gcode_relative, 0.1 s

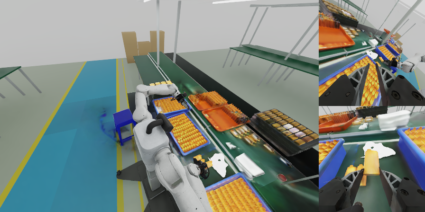R 352 -224 72, 79 -1 -61, -10 -99 -12, 40. L 462 205 323, 23 -87 -44, -72 -46 52, 21. Camera -131 -337 1024, 34 67 -67, 89 -45 0

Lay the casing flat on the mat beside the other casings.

T1 G91 G1 X0.0 Y0.0 Z0.0 A0.0 B0.0 C0.0 S0.0
T2 G91 G1 X8.8 Y52.8 Z-8.7 A3.2 B-3.3 C5.0 S22.4
